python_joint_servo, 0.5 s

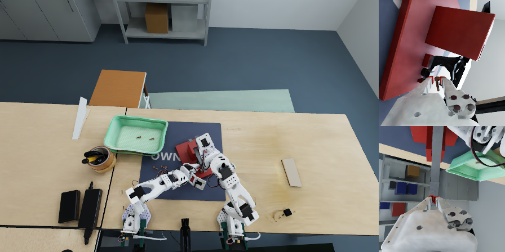R joints -38 -33 3 59 91, 202 -50 200, 73 44 -52, -53 85 -2, 0. L joints 51 3 34 -10 17, 188 -54 63, 52 -70 -48, 47 -24 85, 10. Camera -103 -3 871, 52 -1 -85, 2 -100 2
right.servo_j([-0.655, -0.582, 0.053, 1.023, 1.580])
right.gripper.move(0.000)
left.servo_j([0.891, 0.060, 0.596, -0.175, 0.291])
left.gripper.move(0.010)

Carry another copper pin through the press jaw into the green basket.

left.servo_j([0.882, 0.081, 0.587, -0.183, 0.281])
left.gripper.move(0.000)
